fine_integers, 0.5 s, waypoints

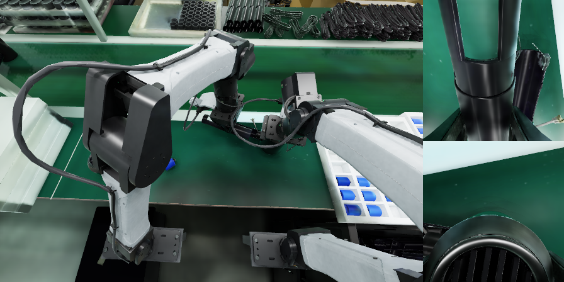R 316 -182 81, 40 -7 -91, -17 -98 0, 73. L 331 -31 95, -9 -15 -99, 93 -36 -3, 34. Camera 38 9 549, 46 3 -89, 4 -100 -1
31566,-18198,8068,30234,-2634,6384,7298,33137,-3131,9451,25191,17383,-2358,3427

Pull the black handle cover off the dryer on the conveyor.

29759,-18047,5708,30482,-2592,4982,3130,29700,-1921,6271,25116,17456,-2380,0
